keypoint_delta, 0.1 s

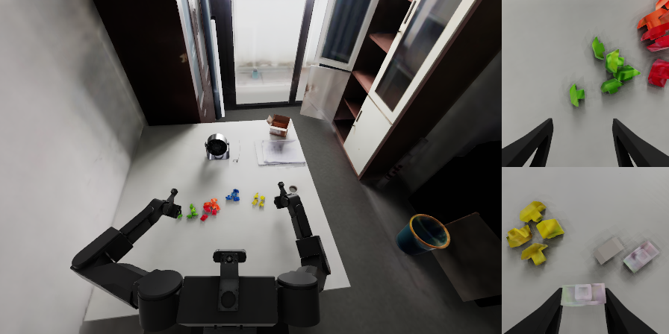R 169 1089 634, -30 84 45, 93 14 35, 38. L -399 1056 551, 14 93 33, 95 -3 -32, 56. Camera 1158, 1 77 63, 100 -1 0

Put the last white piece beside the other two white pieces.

R505505509525513500519504492 L495527502497504498488500499
